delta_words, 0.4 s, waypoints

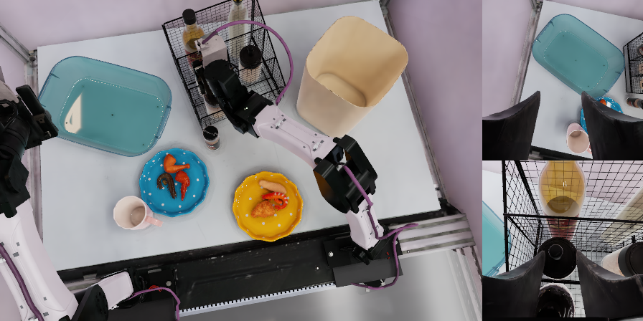R -92 873 484, -42 36 83, 90 1 44, 41. L -405 661 261, -28 58 76, 94 0 34, 54. Camera 1046, -1 97 26, 100 1 0

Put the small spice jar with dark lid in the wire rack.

R right 26 up 26 near 94 tipnear 7 ccw 8 tipright 6 open 13 L right 0 tipaway 0 open 1
